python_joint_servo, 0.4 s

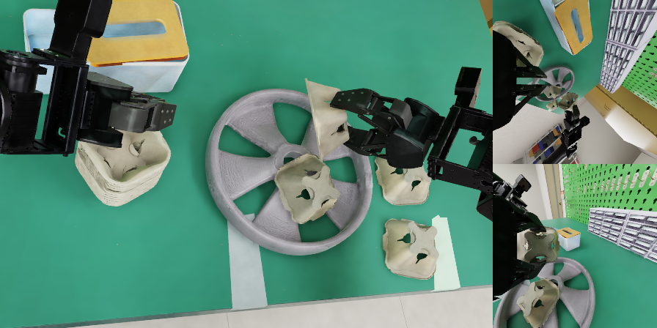R joints -23 -54 25 -84 -142 43 -30, 538 -238 200, 52 64 -56, -29 -48 -83, 62. L joints -43 37 -43 -90 85 55 -8, 523 28 215, 28 -83 -49, -61 -55 58, 14. Camera 149 203 887, 39 -35 -85, -13 -93 33
right.servo_j([-0.403, -0.944, 0.439, -1.474, -2.485, 0.750, -0.529])
right.gripper.move(0.062)
left.servo_j([-0.751, 0.640, -0.744, -1.564, 1.478, 0.964, -0.133])
left.gripper.move(0.014)

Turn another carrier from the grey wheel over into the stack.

right.servo_j([-0.115, -0.702, 0.301, -1.782, -2.310, 0.474, -0.238])
right.gripper.move(0.047)
left.servo_j([-0.487, 0.512, -0.475, -1.499, 1.880, 0.862, 0.060])
